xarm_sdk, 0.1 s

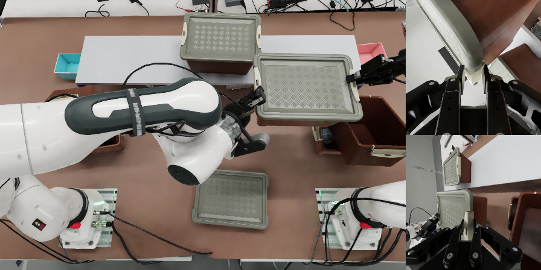R 335 -391 407, 1 74 -67, -2 -67 -74, 27. L 295 -106 417, 75 -54 -39, 2 60 -80, 26. Camera -43 32 1036, 32 2 -95, 0 -100 -3
right.set_servo_cartesian([335.1, -391.3, 406.6, -131.9, 0.3, -1.0])
right.set_gripper_position(258)
left.set_servo_cartesian([295.4, -106.4, 417.4, -115.8, 27.3, -138.5])
left.set_gripper_position(252)

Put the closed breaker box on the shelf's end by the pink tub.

right.set_servo_cartesian([353.4, -429.3, 412.2, -131.8, 0.0, -1.3])
right.set_gripper_position(3)
left.set_servo_cartesian([313.1, -148.4, 414.3, -116.7, 27.9, -137.9])
left.set_gripper_position(0)
